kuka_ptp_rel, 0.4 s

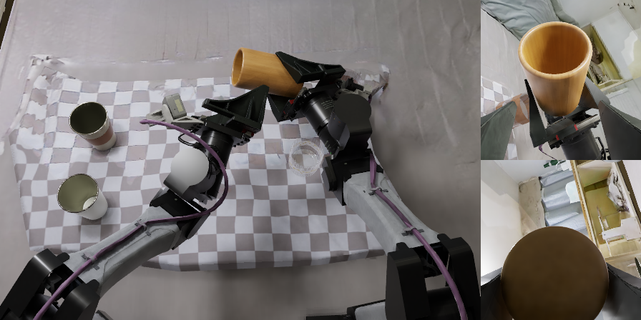R joints 9 89 51 37 -15 112, 457 -101 232, 91 41 -2, -17 34 -93, 71. L joints -40 92 51 51 -21 -63, 397 -49 239, 93 -33 17, -27 -32 91, 87. Camera 7 -23 855, 40 0 -92, -5 -100 -2

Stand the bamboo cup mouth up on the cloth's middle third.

R: GRIP(29.5)
L: PTP_REL {A1 1.59, A2 3.20, A3 4.50, A4 -0.36, A5 0.81, A6 0.61}
L: GRIP(87.0)
